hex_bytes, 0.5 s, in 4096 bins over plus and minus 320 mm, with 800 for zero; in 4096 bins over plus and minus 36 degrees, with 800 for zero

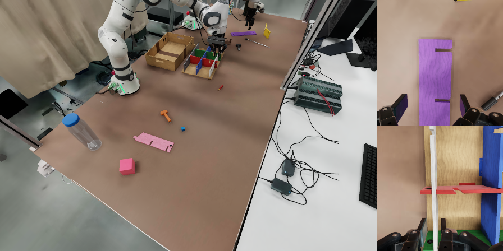R 205 759 1225, 0 100 -1, -93 1 36, 26. L 559 796 1742, 1 100 -1, 13 -1 -99, 80. Camera 858, -2 81 59, 100 2 0

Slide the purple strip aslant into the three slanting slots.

800800800800800800B4D8017FB8AF800800800188
